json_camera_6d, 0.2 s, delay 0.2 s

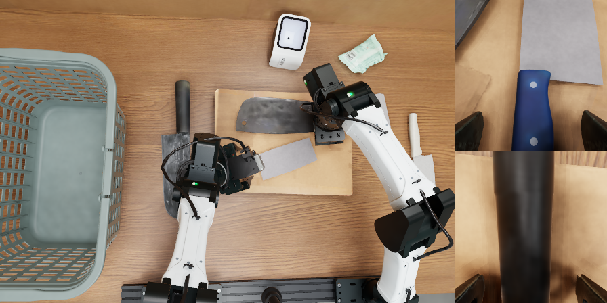R 259 -67 827, 18 9 98, 7 99 -11, 65. L 42 34 796, 59 -17 79, 36 93 -7, 69. Camera 851, 9 -9 -99
{"right": {"position": [0.259, -0.067, 0.827], "rotation": [0.980, -0.088, -0.176, 0.069, 0.992, -0.109], "gripper": 0.065}, "left": {"position": [0.042, 0.034, 0.796], "rotation": [0.724, -0.322, -0.611, 0.356, 0.932, -0.069], "gripper": 0.069}}

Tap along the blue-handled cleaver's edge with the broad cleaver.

{"right": {"position": [0.259, -0.067, 0.827], "rotation": [0.982, -0.088, -0.169, 0.070, 0.992, -0.109], "gripper": 0.063}, "left": {"position": [0.042, 0.035, 0.797], "rotation": [0.724, -0.324, -0.609, 0.355, 0.932, -0.073], "gripper": 0.069}}
